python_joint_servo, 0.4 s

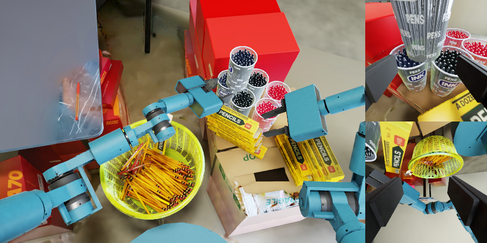R joints 143 -90 89 85 59 -118 -50, 487 -248 747, 1 74 -67, -100 2 0, 54. L joints -122 -105 148 -61 -9 23 -13, 662 -125 679, 56 -74 -38, -80 -61 0, 72. Camera 61 -13 1507, 49 2 -87, 4 -100 0
right.servo_j([2.492, -1.565, 1.552, 1.489, 1.037, -2.067, -0.866])
right.gripper.move(0.054)
left.servo_j([-2.137, -1.828, 2.589, -1.058, -0.153, 0.402, -0.219])
left.gripper.move(0.072)

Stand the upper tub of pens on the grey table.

right.servo_j([2.492, -1.573, 1.548, 1.492, 1.034, -2.067, -0.853])
right.gripper.move(0.055)
left.servo_j([-2.187, -1.930, 2.543, -0.864, -0.128, 0.327, -0.214])
